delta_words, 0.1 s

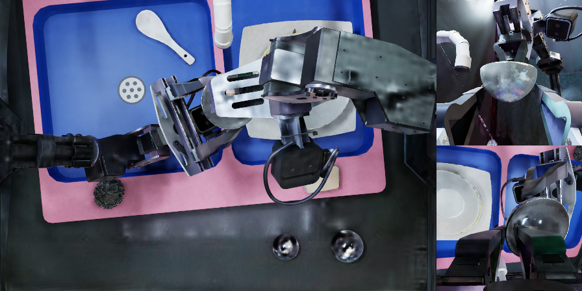R 49 583 63, -21 98 -4, -96 -21 -17, 8. L 17 598 52, 72 -62 32, 41 0 -91, 60. Camera 859, 1 100 -1, 100 -1 0

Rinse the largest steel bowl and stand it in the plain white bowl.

R down 3 near 2 tipaway 0 close 6 L left 3 up 3 near 2 cw 1 close 5
